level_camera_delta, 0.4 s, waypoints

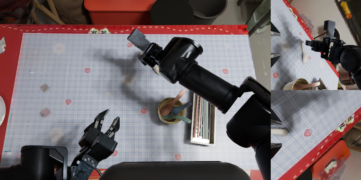R 40 829 417, -26 81 52, 64 -26 72, 35. L -80 675 113, 34 47 81, 77 35 -53, 33. Camera 908, 0 96 29, 100 0 0

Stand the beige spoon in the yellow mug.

R516517498488511518502 L500500500500500500501
